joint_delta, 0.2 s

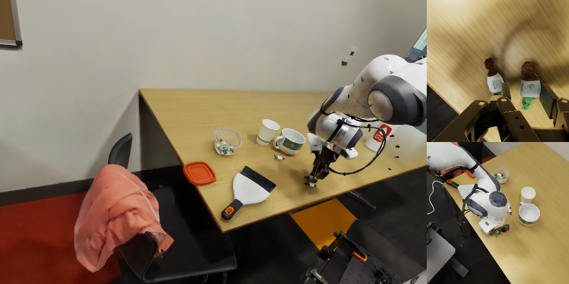R joints 1 54 -44 -113 58 140 66, 399 -402 24, -3 2 -100, 52 -85 -3, 40. Camera 295 649 666, 43 -70 -56, -70 -66 28

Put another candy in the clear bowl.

R487504512508521515487499
